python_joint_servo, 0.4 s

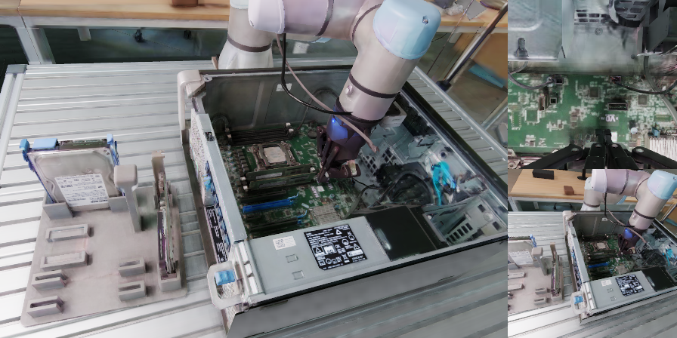R joints 78 -87 134 -140 -92 77, 415 40 48, 1 0 -100, 100 0 1, 1. Camera 724 -273 496, -59 30 -75, 29 95 15
arm.servo_j([1.356, -1.514, 2.331, -2.436, -1.611, 1.349])
arm.gripper.move(0.001)

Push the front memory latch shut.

arm.servo_j([1.366, -1.552, 2.309, -2.375, -1.612, 1.360])
arm.gripper.move(0.000)
